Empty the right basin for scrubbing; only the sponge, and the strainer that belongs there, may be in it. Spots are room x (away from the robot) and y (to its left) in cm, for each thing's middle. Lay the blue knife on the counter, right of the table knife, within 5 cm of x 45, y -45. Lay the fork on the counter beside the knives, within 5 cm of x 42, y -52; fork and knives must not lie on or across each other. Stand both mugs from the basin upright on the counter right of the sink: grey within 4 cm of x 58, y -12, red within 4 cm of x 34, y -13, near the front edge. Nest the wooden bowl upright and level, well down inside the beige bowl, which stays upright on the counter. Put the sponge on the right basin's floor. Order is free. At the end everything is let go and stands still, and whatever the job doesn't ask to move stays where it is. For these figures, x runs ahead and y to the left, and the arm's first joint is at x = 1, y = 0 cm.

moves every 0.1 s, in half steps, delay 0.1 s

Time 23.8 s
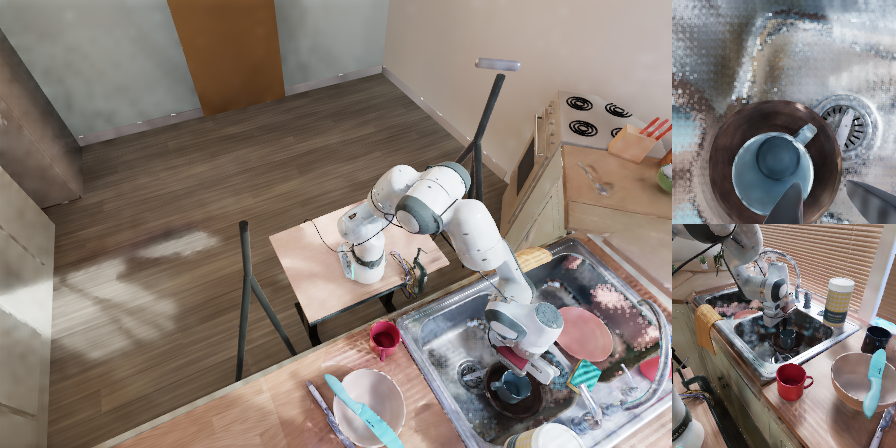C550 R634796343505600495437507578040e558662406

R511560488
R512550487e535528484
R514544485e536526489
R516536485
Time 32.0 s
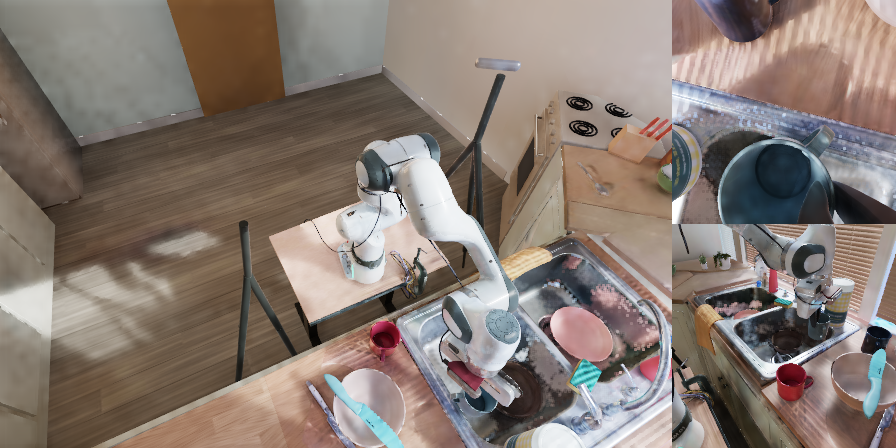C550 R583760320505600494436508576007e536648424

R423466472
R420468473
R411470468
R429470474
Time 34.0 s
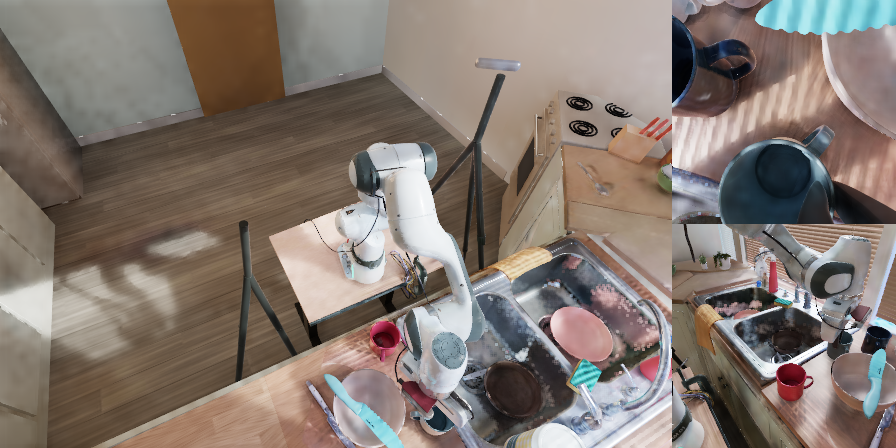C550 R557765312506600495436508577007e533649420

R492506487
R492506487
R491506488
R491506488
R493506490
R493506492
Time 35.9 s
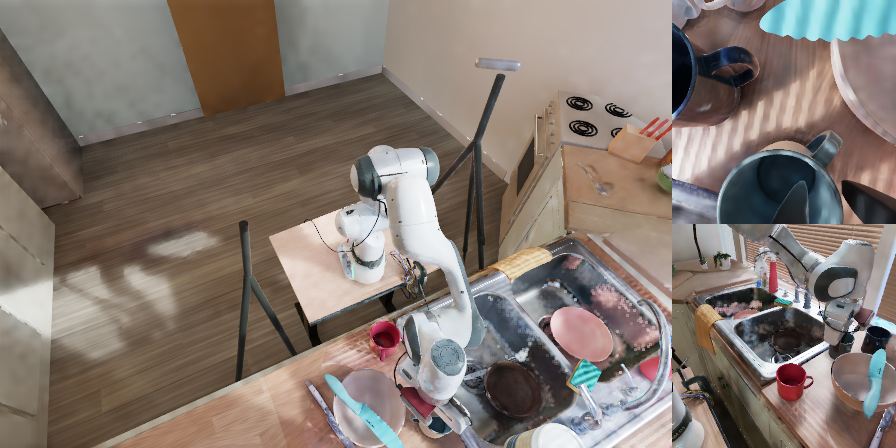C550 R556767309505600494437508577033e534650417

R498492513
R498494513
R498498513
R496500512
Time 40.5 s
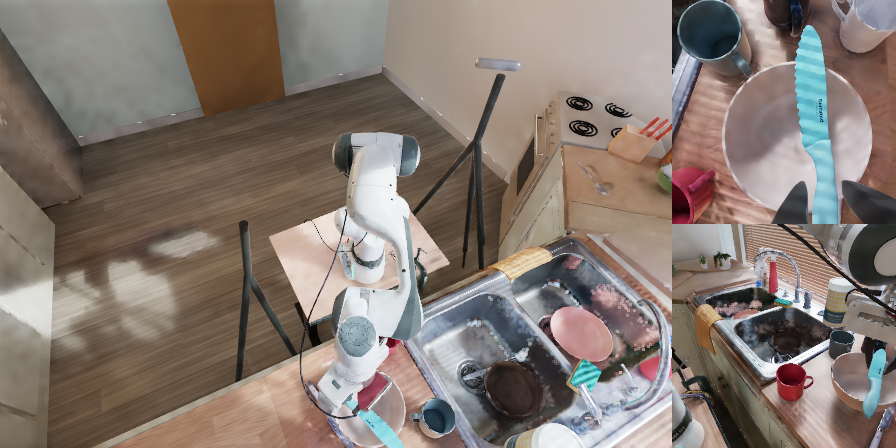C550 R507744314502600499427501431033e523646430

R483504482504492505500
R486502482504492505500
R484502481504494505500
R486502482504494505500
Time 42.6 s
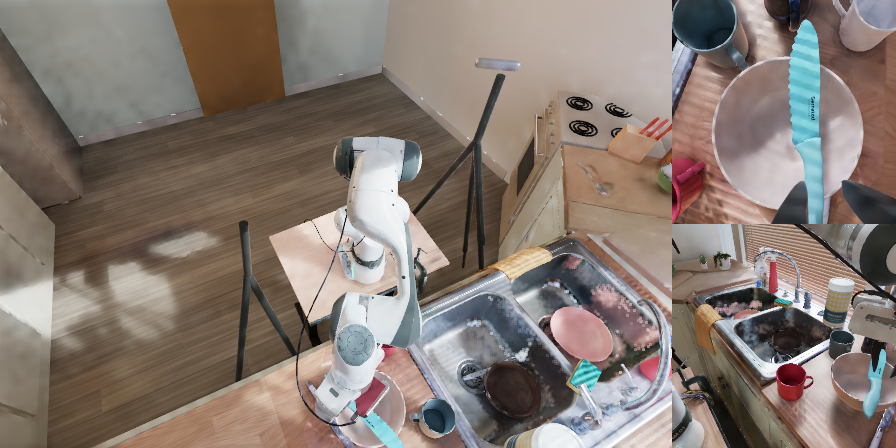C550 R504744312500600501431501428033e524647426

hold
hold
R500524497499498502516
R500544497499498502516
R500558497499496502508
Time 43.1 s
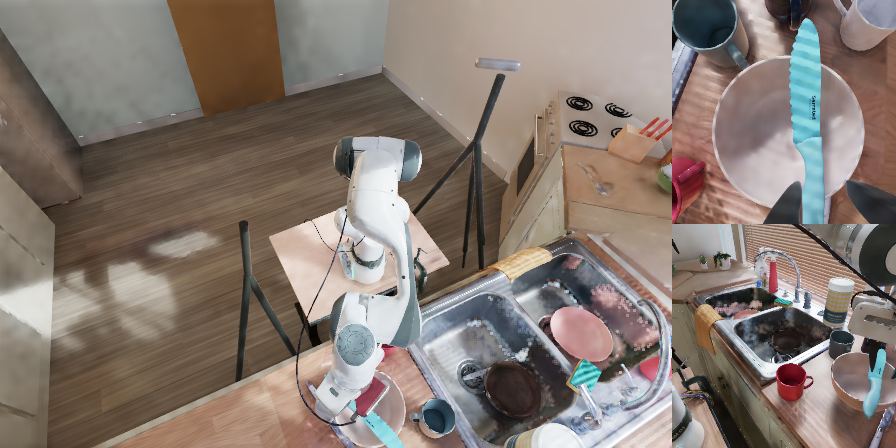C550 R504745312500600501431501428044e524647426

R499550494
R497546490
R497542488499494502500
R496538485497494500500
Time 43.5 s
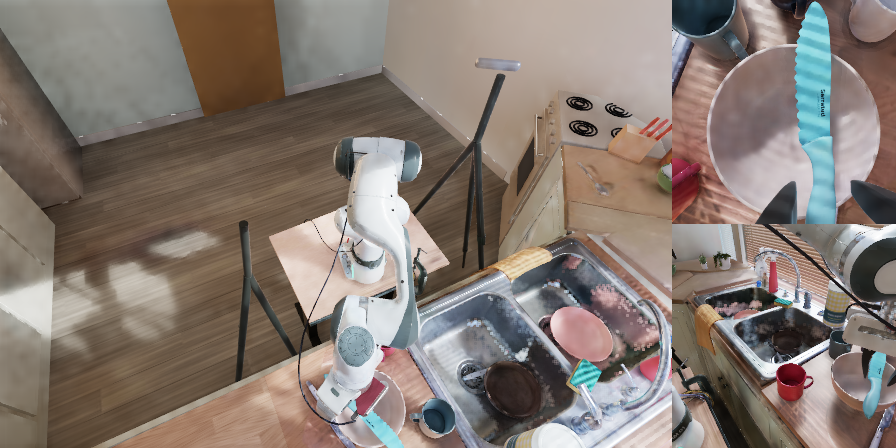C550 R505751314500600501431501427048e524647426

R496538485498494499500
R495534486
R496532485
R496532485498496499500
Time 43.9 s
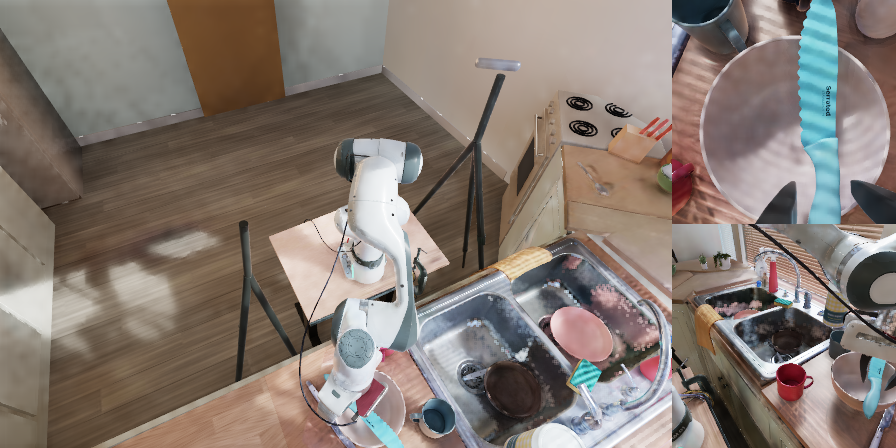C550 R505755314499600501433500426048e524648425

R496532485
R496528485
R498522486
R498516483
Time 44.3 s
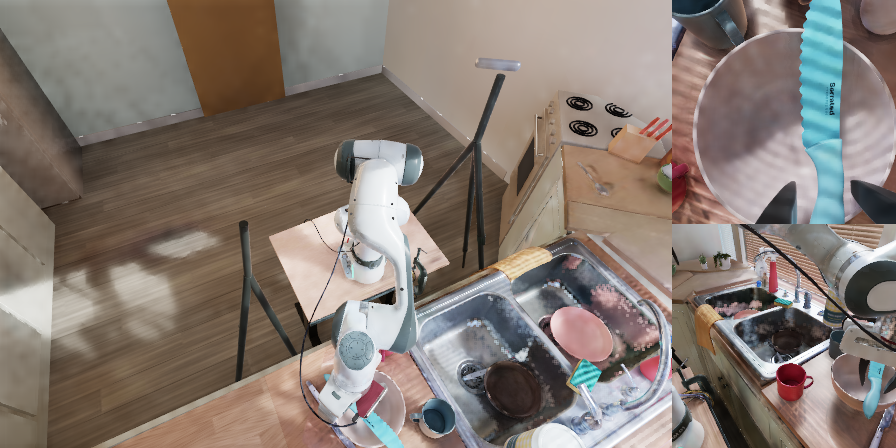C550 R504757314499600500433500425048e524648424

R498512483
R498510483
R498512483
R499510484
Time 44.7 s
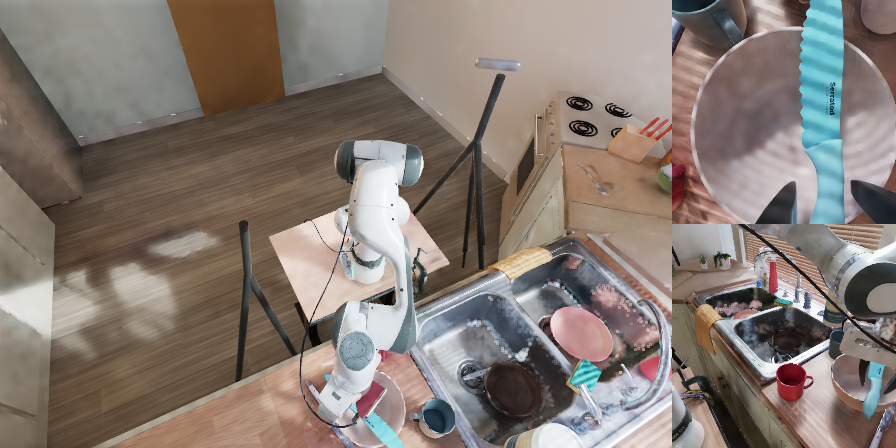C550 R504758314499600500434499425048e524648423

R501508488
R500504490
R500498493
R499496494
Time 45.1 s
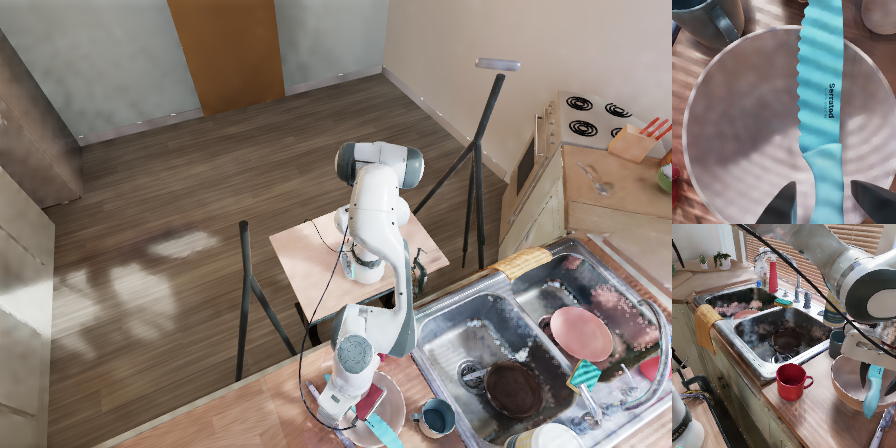C550 R504760312500600500434500425048e525648421

R500494497
hold
hold
R502500504
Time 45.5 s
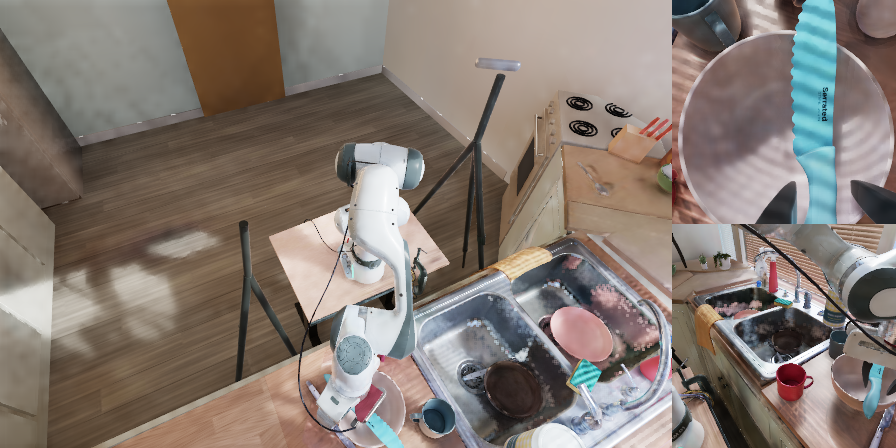C550 R504759311500600499434499425048e525649421

R502500504
R504500505
R504500505
R504500505
R502500504
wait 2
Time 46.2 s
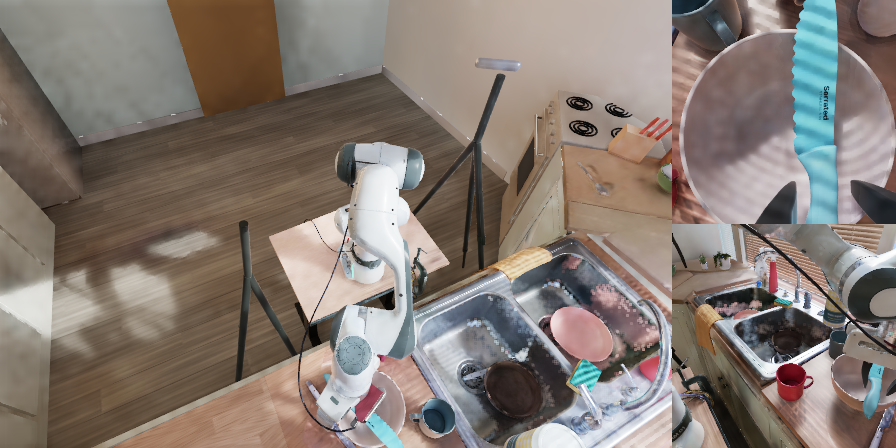C550 R504759312500600500434500425048e525649421

hold
R502498501500500500460
R502498501500500500460
R502498501500500500467
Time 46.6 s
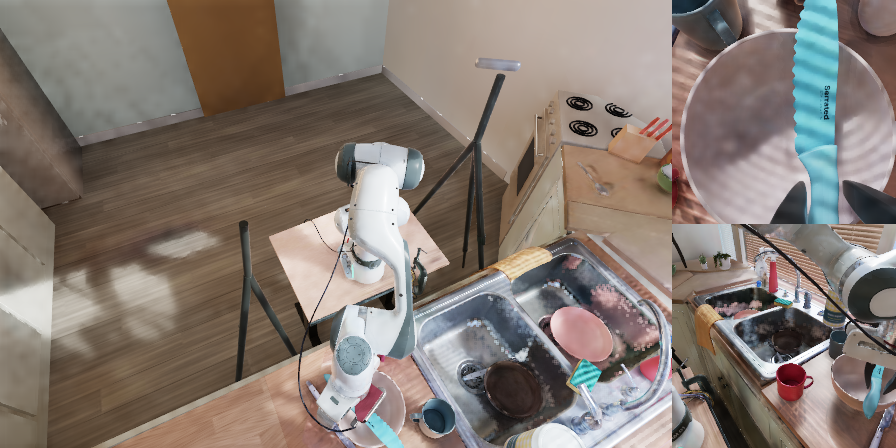C550 R504759312500600500434500425030e525649421

R502498501500500500476
R502498501500500500476
R502498501500500500476
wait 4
R500478500
R500458500
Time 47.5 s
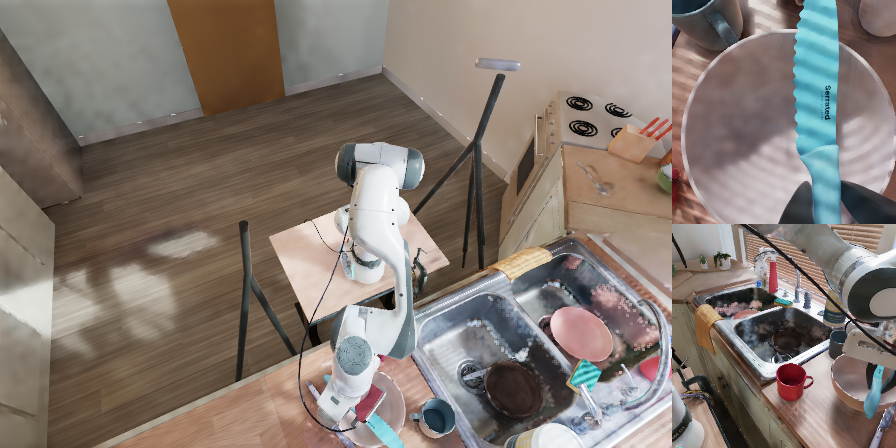C550 R504759312500600500434500425026e525649421

R472438481500504500490
R442422464499508502490
R416446455499514502490
R404478451499514502490
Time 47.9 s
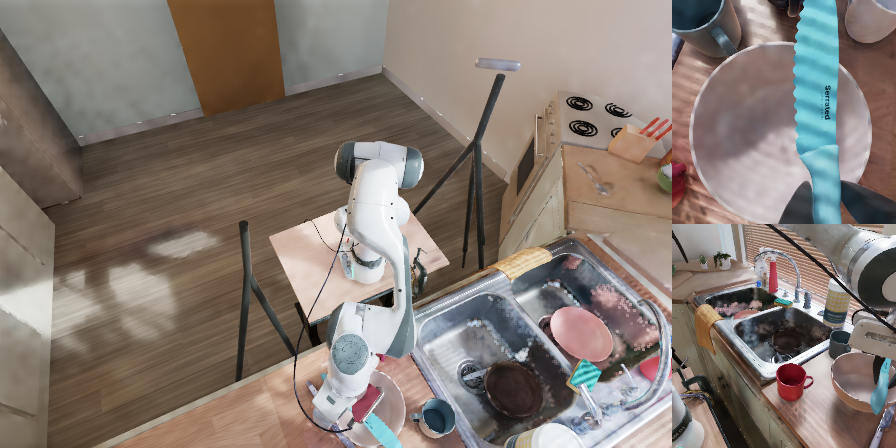C550 R501751310500600500432500426026e524649421

R400512447502516501490
R401546458503516502490
R404566471503516502490
R407574480503514502490
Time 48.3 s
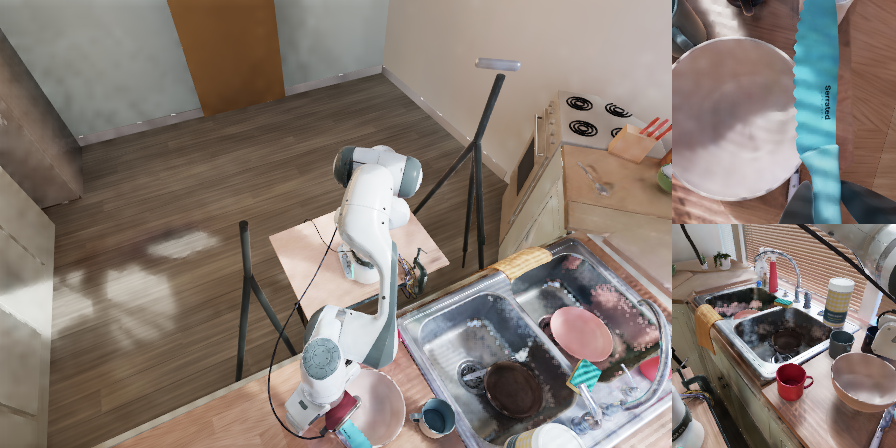C550 R488749306501600500427500432026e523650417

R430556483500510503490
R433556490498510503490
R435558496496510502490
R430568503496512502490
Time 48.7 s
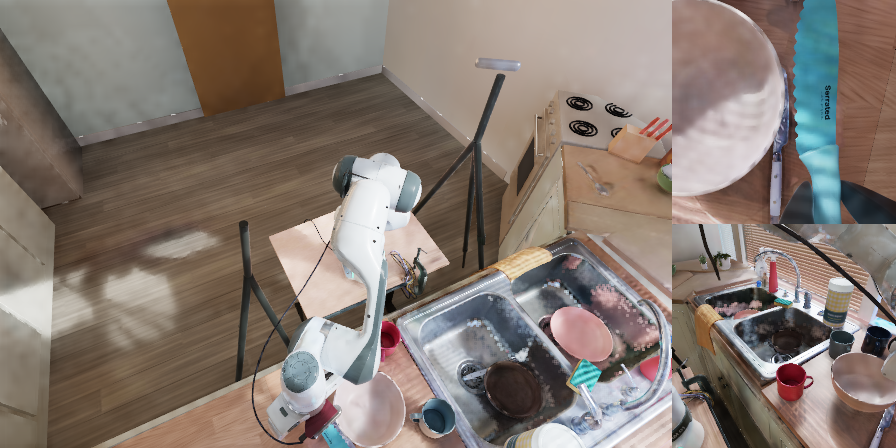C550 R479758306501600502423502437026e522654410

R442558504496510502490
R448566506496508502490
R456568505496506502490
R461568506496506502490
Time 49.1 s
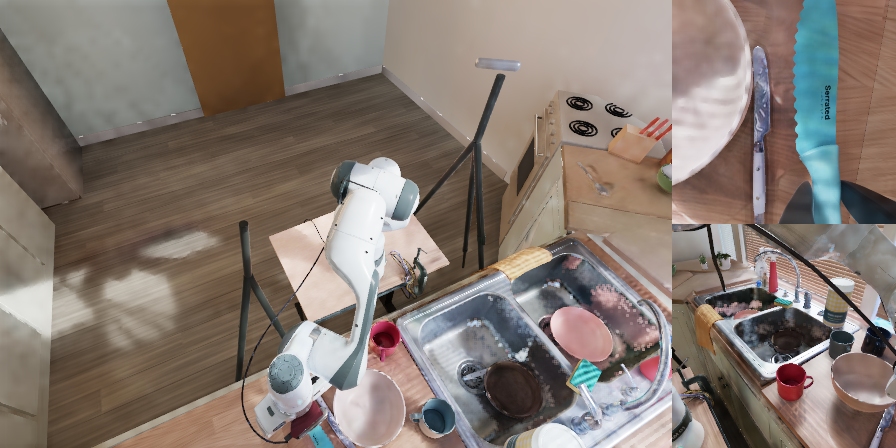C550 R471765307501600502420502440026e521656406

R462566507496506502490
R466558505496506502490
R473544502
R480538500
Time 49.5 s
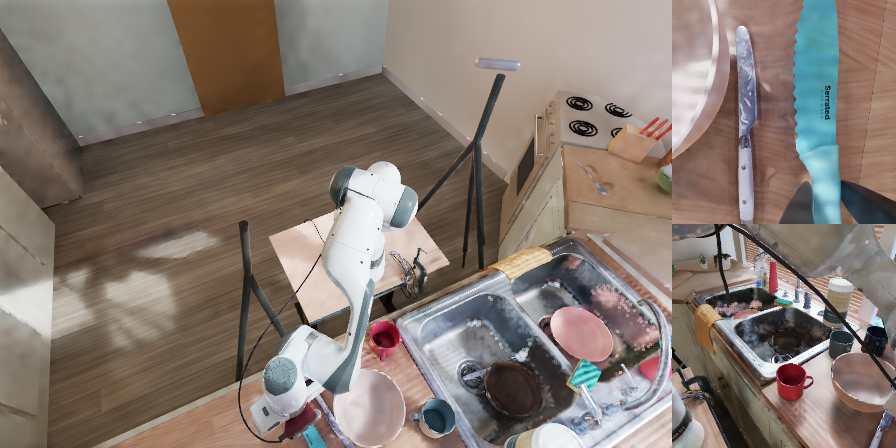C550 R468772309501600502418502443026e520658403

R484536498
R487536498
R488536499
R488538499
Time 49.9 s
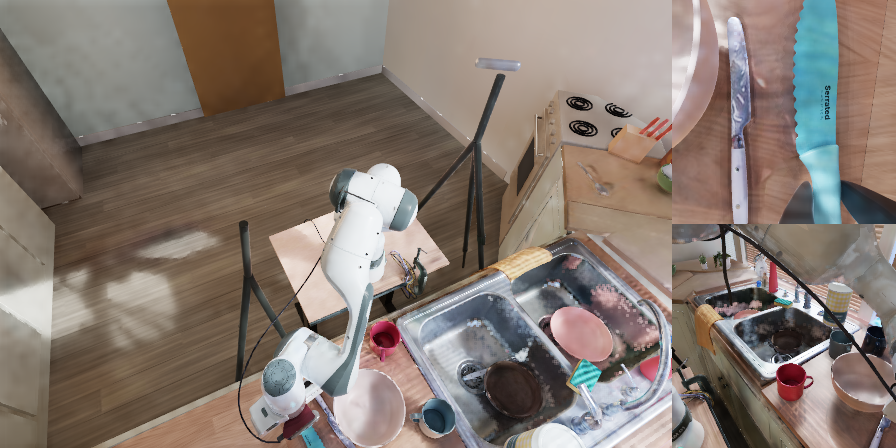C550 R467775309501600502418501443026e520659402

R488538499
R490534497
R490528497
R490522497
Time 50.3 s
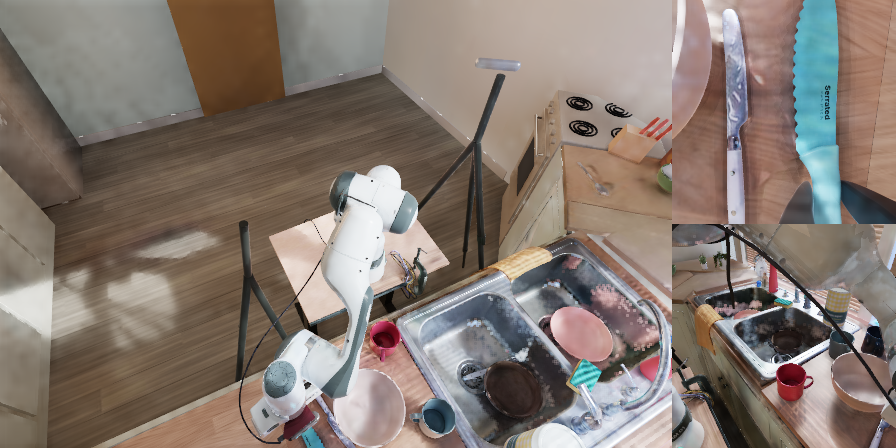C550 R467778309500600502418501443026e520659400

R490518497
R490516497
R490516500
R494512501
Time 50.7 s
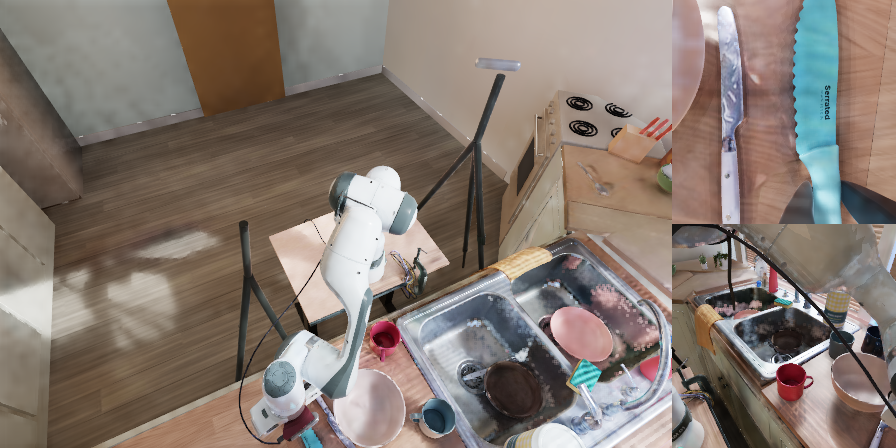C550 R466779308500600501418500443025e519660400

R497506500
hold
R504498498
R503498500
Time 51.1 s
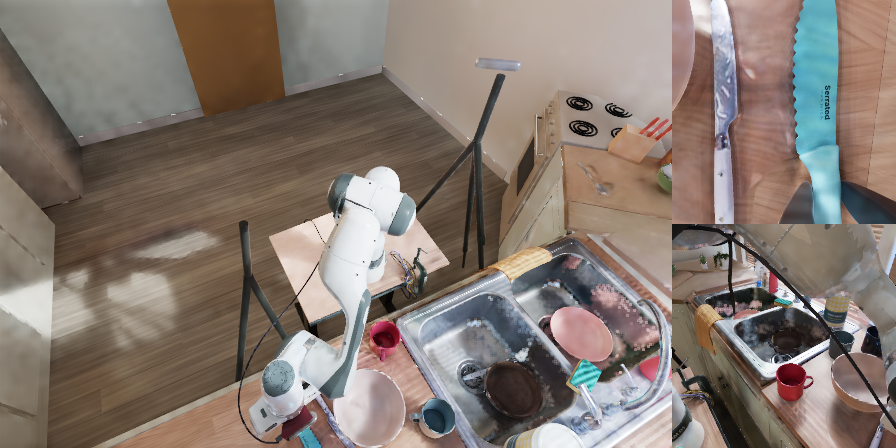C550 R465781309500600500418500443025e519660400

hold
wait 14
R500498500500500500516
R500498500500500500516
R502498501500500500513
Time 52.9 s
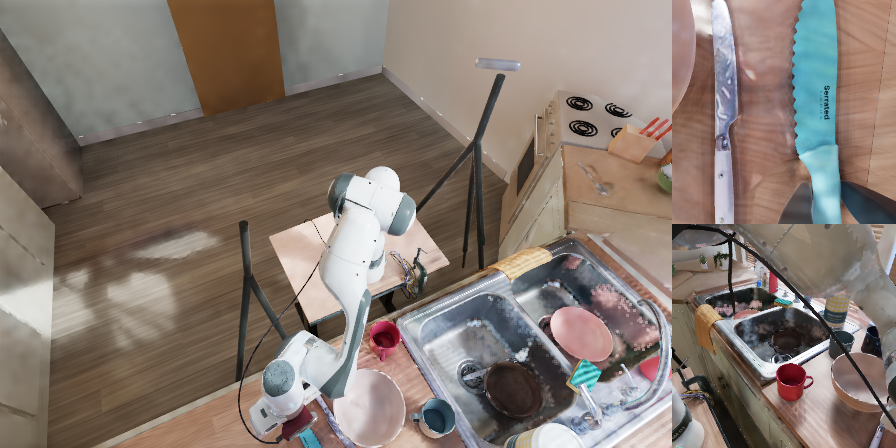C550 R465781308500600500418500443033e519660400

hold
hold
hold
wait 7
R500470500
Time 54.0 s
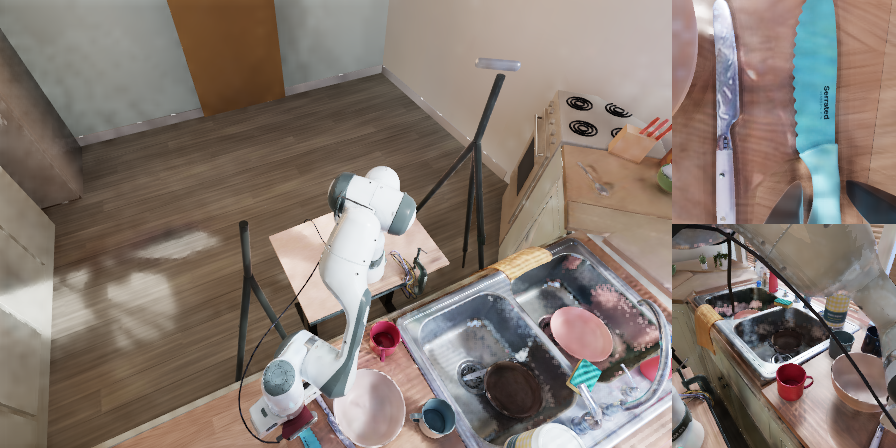C550 R466780309500600500418500443040e519660400

R500440500
R515400514501502498500
R530370530501504498500
R554362551504508498500
R574370571504512498500
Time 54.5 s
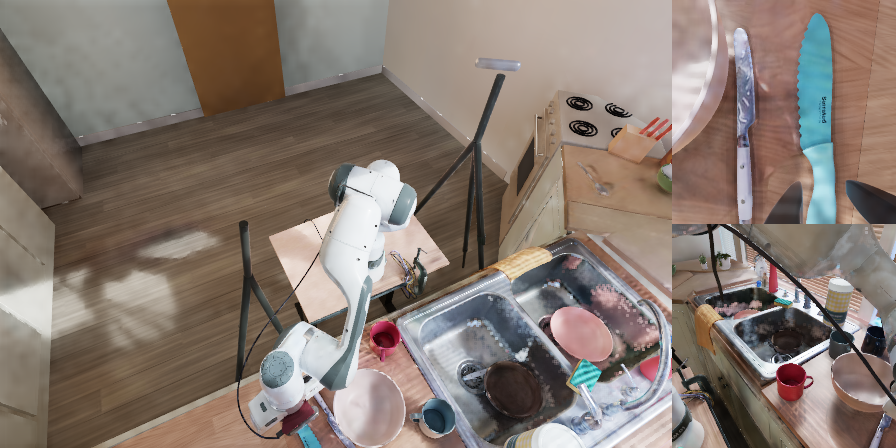C550 R468769309502600499417501444040e519656407

R588404573504514498500
R591436568504514501500
R588460559504512501500
R560478543505508504500
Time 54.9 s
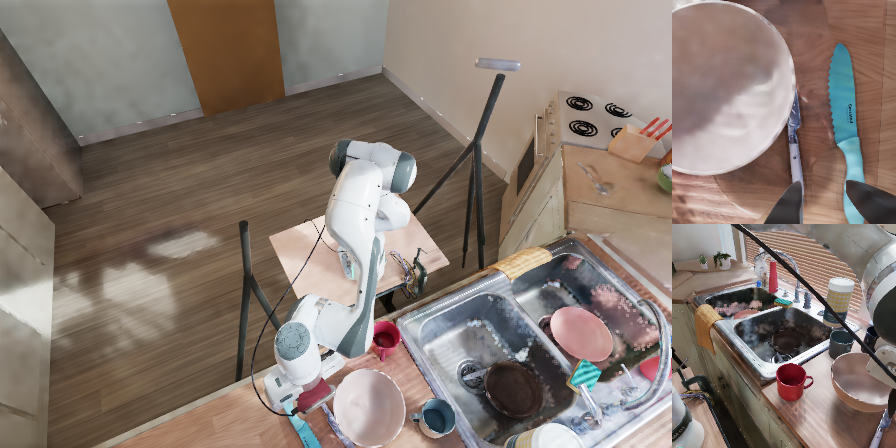C550 R481753317506600498414504449040e520648423

R560486533504508505500
R564488528504510505500
R575488526504512505500
R560488520502508507500
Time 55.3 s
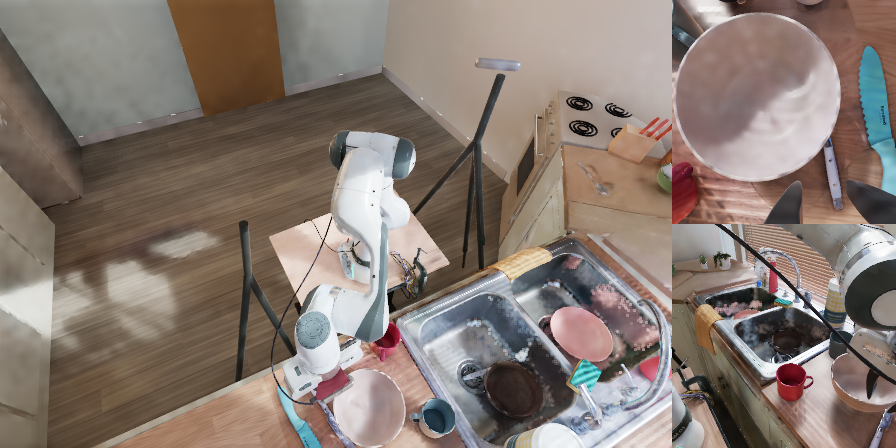C550 R493752322508600499413507452040e521646430

R563486520502508507500
R564488521501510506500
R573488520501512506500
R557490518501508506500
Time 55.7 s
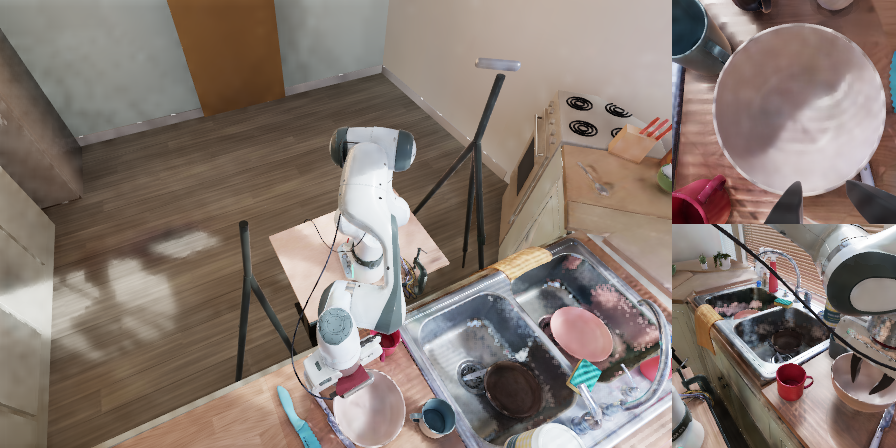C550 R505752324510599500411509455040e521646435

R561490516500508507500
R564490515500510507500
R574490515500512507500
R557490510498510506500
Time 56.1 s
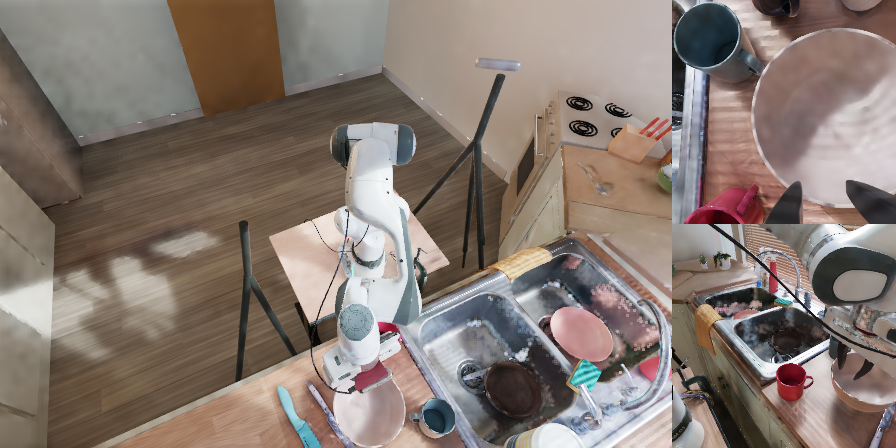C550 R519752327512599502410511459040e522645439

R561490508498510506500
R564490508496510505500
R574492508496512505500
R561492506496510505500
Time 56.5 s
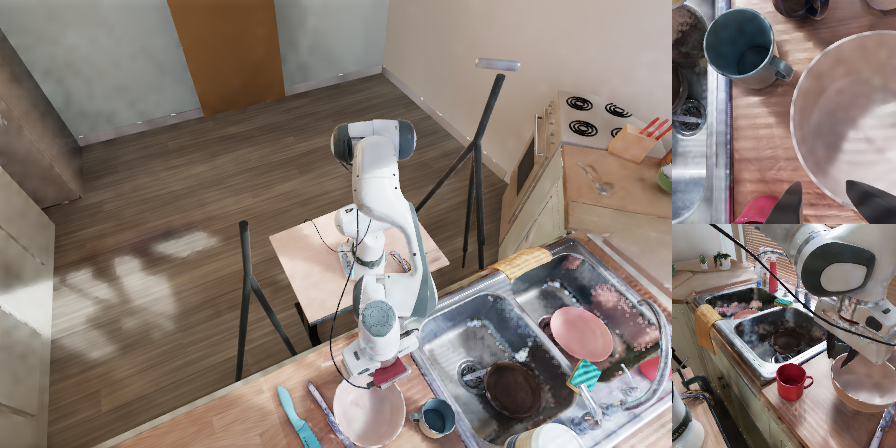C550 R528752330512599502409512461040e522645441

R566492505496510502500
R571490506496512502500
R582490507496514499500
R569490504496512499500
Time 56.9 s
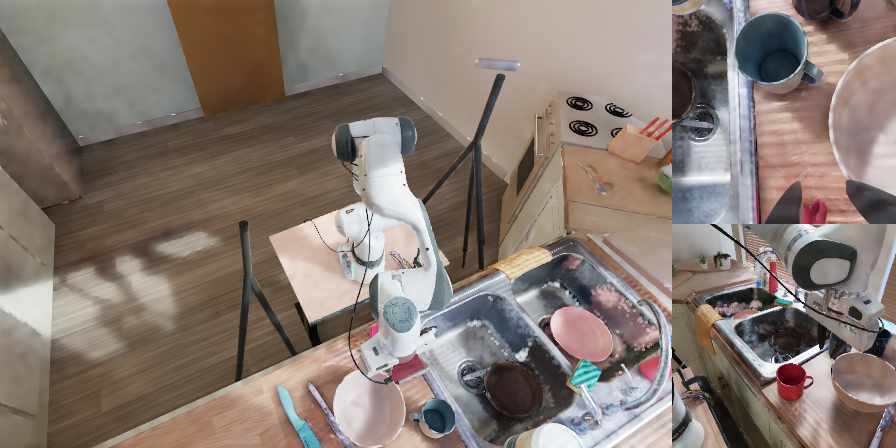C550 R539752332512599502407512464040e523645442

R574490505496512499500
R576492505496512499500
R586492505497514498500
R570492503497512498500
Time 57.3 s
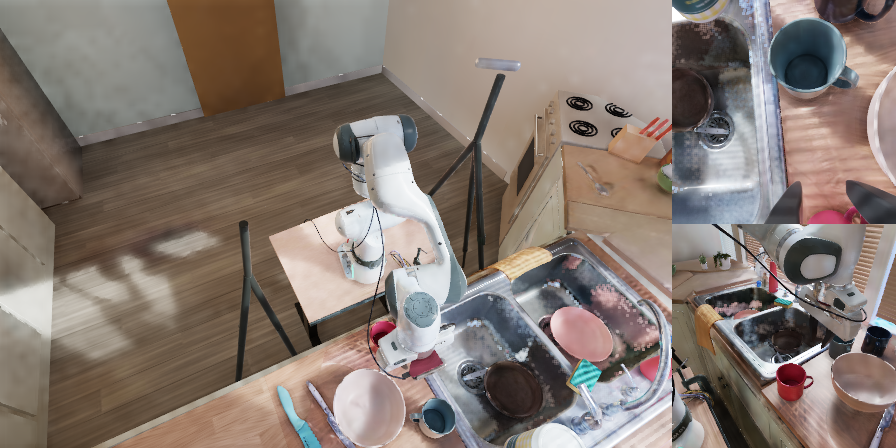C550 R551752334513599502406513467040e524645443

R574492505498512499500
R576492505497512498500
R588492503497514498500
R572494501496512499500
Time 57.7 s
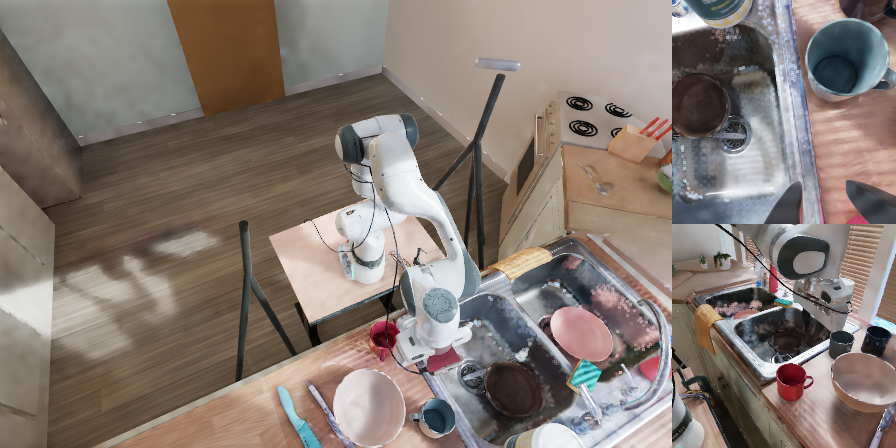C550 R562751336514599502405514471040e525644443

R576494502498512499500
R579496502498512499500
R590498500498514499500
R575498496498512499500
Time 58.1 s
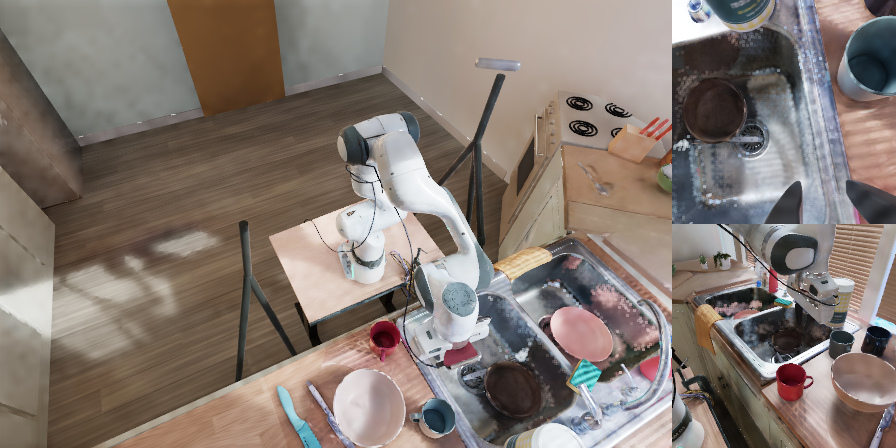C550 R574751339516599502405515474040e526644443

R580506493498512499500
R583514490500512497500
R594520488500514497500
R578518486501512498500
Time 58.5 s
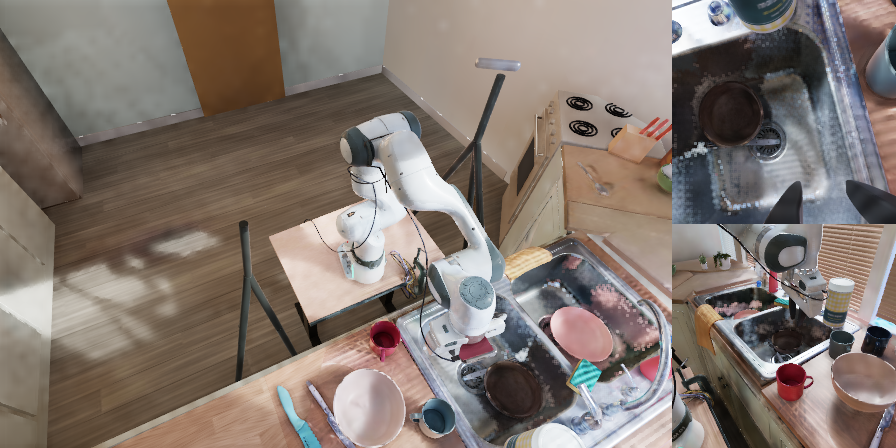C550 R586751341517598501404517478040e528644442

R577532480501512498500
R576544475501514496500
R582556471501516496500
R568548473501512498500
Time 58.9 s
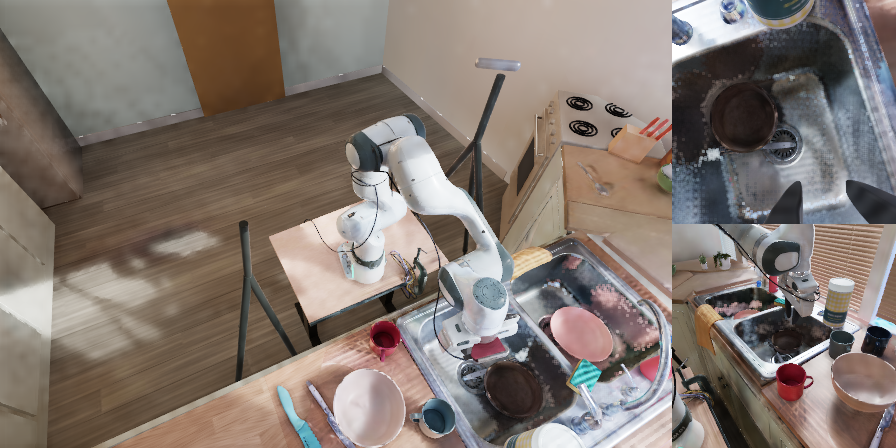C550 R595756342519598500403519482040e531645439

R560560473501512498500
R556568469502512497500
R555580466501514496500
R546566469502512497500
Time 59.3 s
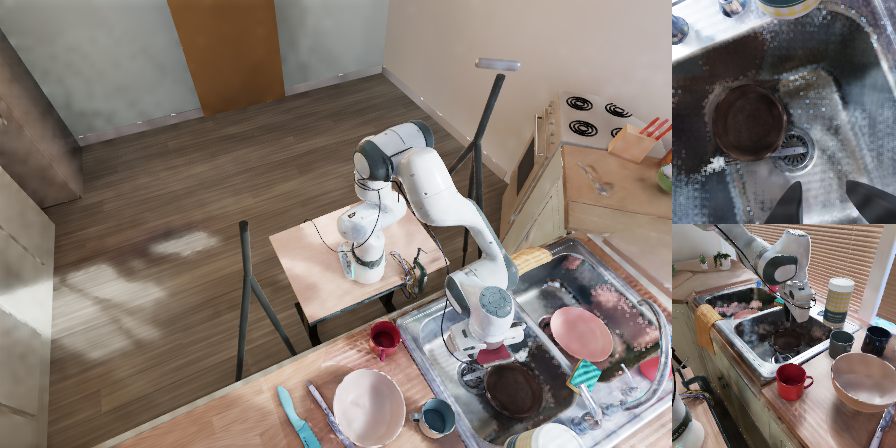C550 R601765342520598500403520486040e536646432

R546572469502512497500
R547576468502512497500
R551584466501512496500
R546570469501510496500
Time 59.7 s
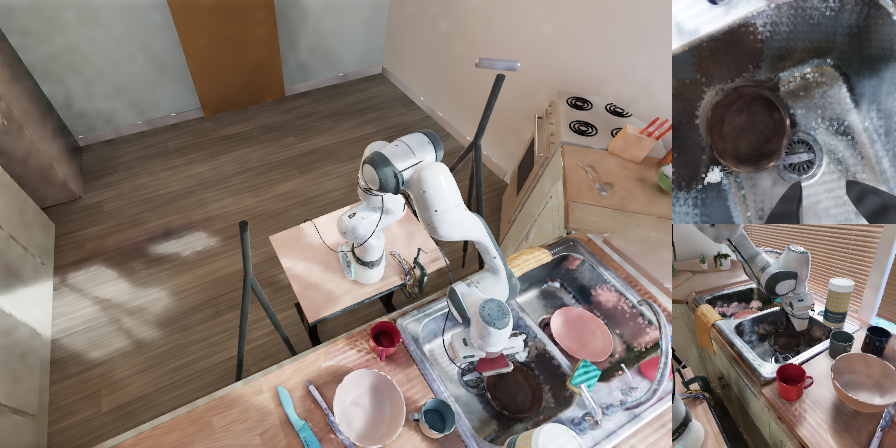C550 R605775340521598501403521490040e541649424

R546576469502510497500
R546580469501510496500
R550584467501512496500
R544574471501510496500
